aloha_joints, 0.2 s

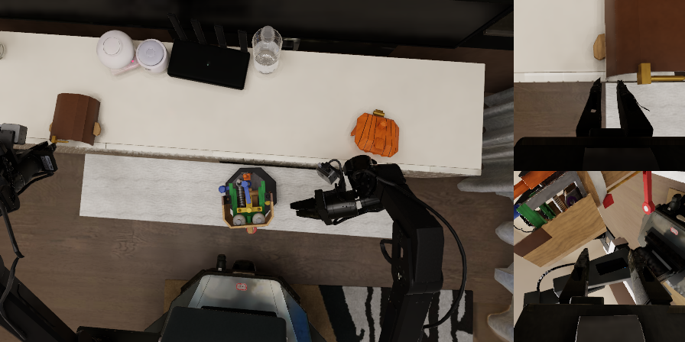R joints 9 122 -96 66 65 -2, 336 -132 116, -26 92 -30, -36 -38 -85, 45. L joints 32 114 -65 -21 -28 14, 447 520 42, 60 1 -80, 0 -100 -1, 20. Camera 384 -34 870, 5 1 -100, 8 -100 -1
[0.553, 1.981, -1.133, -0.361, -0.487, 0.251, 0.20, 0.152, 2.126, -1.676, 1.158, 1.141, -0.042, 0.46]

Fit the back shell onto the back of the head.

[0.544, 2.002, -1.154, -0.365, -0.479, 0.234, 0.21, 0.152, 2.126, -1.676, 1.158, 1.141, -0.042, 0.48]
